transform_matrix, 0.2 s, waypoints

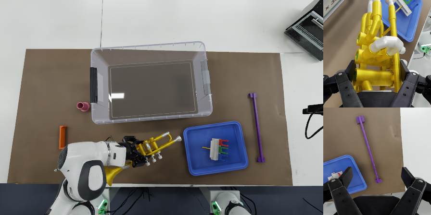R 518 -604 303, 0 0 -100, -19 -98 0, 89. L 356 69 161, -3 -67 -74, -75 -48 46, 77. Camera 460 4 891, 13 -1 -99, 1 -100 1
right matrix: 0.982 -0.189 0.003 0.518 -0.189 -0.982 0.003 -0.604 0.003 -0.004 -1.000 0.303; gripper: 0.089
left matrix: 0.661 -0.750 -0.030 0.356 -0.572 -0.477 -0.668 0.069 0.486 0.459 -0.744 0.161; gripper: 0.077

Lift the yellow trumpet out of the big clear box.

right matrix: 0.982 -0.187 0.005 0.518 -0.187 -0.982 0.003 -0.604 0.004 -0.004 -1.000 0.303
left matrix: 0.673 -0.739 0.006 0.352 -0.523 -0.481 -0.704 0.047 0.523 0.471 -0.710 0.154; gripper: 0.036
